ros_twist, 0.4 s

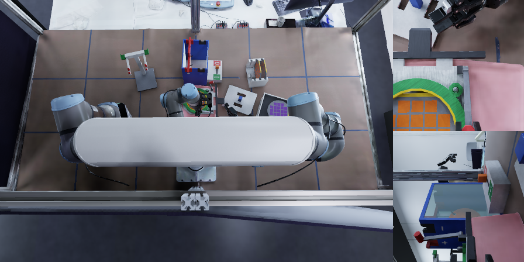R 349 -204 112, 84 55 0, 0 0 -100, 36. L 304 -30 190, 0 -18 -98, -100 1 0, 16. Camera -141 -15 1607, 21 1 -98, -1 -100 -1

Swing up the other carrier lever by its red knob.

right_twist: {linear: {x: 0.000, y: 0.000, z: 0.000}, angular: {x: 0.00, y: 0.00, z: 0.00}}
right_gripper: {position: 0.035}
left_twist: {linear: {x: -0.001, y: -0.043, z: 0.033}, angular: {x: 0.52, y: -0.01, z: -0.01}}
left_gripper: {position: 0.000}
